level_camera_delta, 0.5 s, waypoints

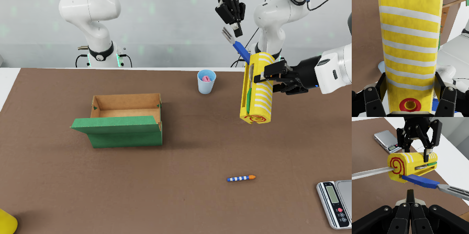R 182 497 673, 31 64 -70, -68 -37 -63, 0. L 247 569 534, -68 66 33, -71 -69 -8, 69. Camera 896, 0 81 59, 100 0 0

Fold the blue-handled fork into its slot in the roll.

R508508487498497500499 L500501500500500500460
